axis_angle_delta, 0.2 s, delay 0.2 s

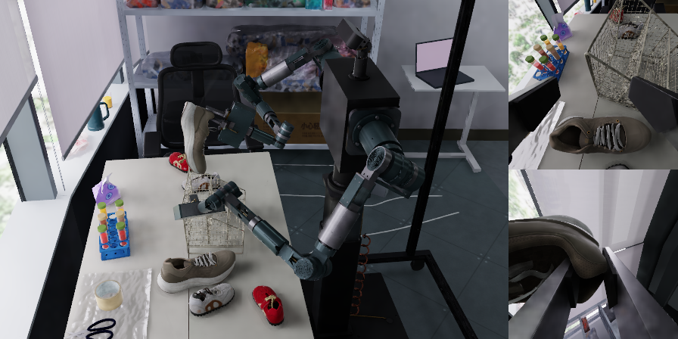R 489 -153 512, 89 -17 43, -44 -4 90, 19. L 570 83 247, 29 -68 -67, -95 -28 -12, 75. Camera 500 1497 1386, -9 -82 -56, -99 11 0

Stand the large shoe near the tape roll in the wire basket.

right position: 0.0 0.0 0.0; gripper: 0.0
left position: 3.8 5.8 -5.0; rotation: 0.93 -0.14 0.35 27.6; gripper: 7.6
